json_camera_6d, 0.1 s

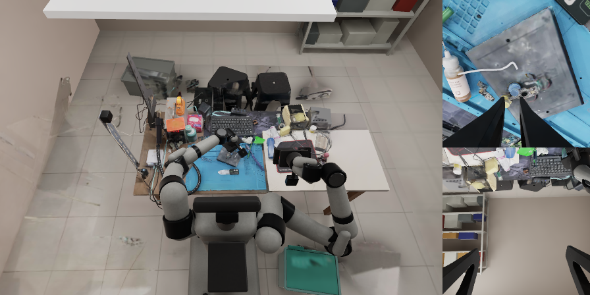R 263 10 929, 0 -36 93, -100 1 1, 89. L 59 17 1362, 0 52 86, -78 54 -32, 15. Camera 1228, 0 -51 -86
{"right": {"position": [0.263, 0.010, 0.929], "rotation": [0.010, 0.933, 0.360, -1.000, 0.008, 0.005], "gripper": 0.089}, "left": {"position": [0.059, 0.017, 1.362], "rotation": [0.629, 0.666, -0.401, -0.778, 0.539, -0.324], "gripper": 0.015}}

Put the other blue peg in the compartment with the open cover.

{"right": {"position": [0.263, 0.010, 0.929], "rotation": [0.010, 0.933, 0.360, -1.000, 0.008, 0.005], "gripper": 0.089}, "left": {"position": [0.060, 0.023, 1.368], "rotation": [0.630, 0.666, -0.399, -0.776, 0.541, -0.323], "gripper": 0.017}}
